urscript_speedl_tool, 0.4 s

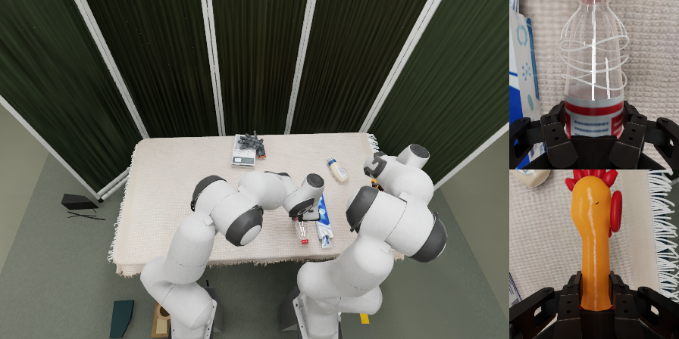R 590 1077 572, -1 100 0, 99 1 -15, 27. L 250 1204 513, 0 100 -3, -100 0 -6, 59. Camera 1245, 2 84 54, 100 -3 0

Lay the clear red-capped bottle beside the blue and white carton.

speedl(in_tool([0.000, 0.000, 0.000, 0.00, 0.00, 0.00]), a=5) # right
rq_move(255) # right
speedl(in_tool([0.001, 0.001, 0.000, 0.00, 0.00, 0.00]), a=5) # left
rq_move(196) # left
